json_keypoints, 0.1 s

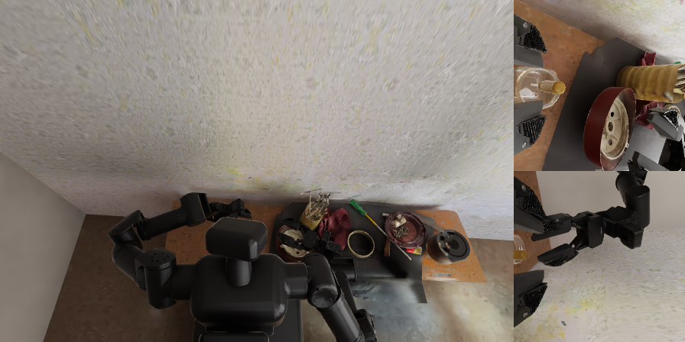R 278 -154 207, 41 91 6, 91 -41 -3, 45. L 327 -16 146, 7 -67 -74, -99 -14 3, 40. Camera -125 -49 1398, 51 0 -86, 0 -100 0
{"right": {"points": [228.7, -262.9, 199.7, 248.2, -140.4, 208.5, 307.5, -167.0, 206.4]}, "left": {"points": [318.6, 63.8, 235.1, 297.9, -20.7, 147.2, 356.9, -12.1, 145.3]}}

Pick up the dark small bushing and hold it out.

{"right": {"points": [228.7, -262.9, 199.8, 247.6, -140.2, 208.6, 308.1, -167.3, 206.5]}, "left": {"points": [339.8, 84.6, 233.2, 318.4, 8.6, 138.1, 377.4, 16.2, 137.3]}}
